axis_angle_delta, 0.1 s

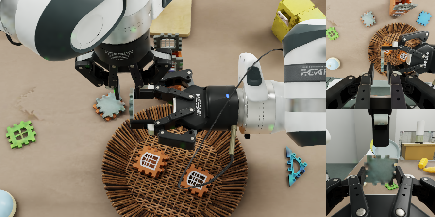R 389 61 186, -5 100 0, 100 5 0, 54. L 388 72 243, 1 0 -100, 5 -100 0, 28. Camera -7 2 867, 50 2 -86, 4 -100 0

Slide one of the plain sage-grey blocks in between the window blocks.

right gripper: 1.4
left position: 0.1 0.0 -1.3; rotation: -0.10 0.84 -0.54 0.3; gripper: 2.8
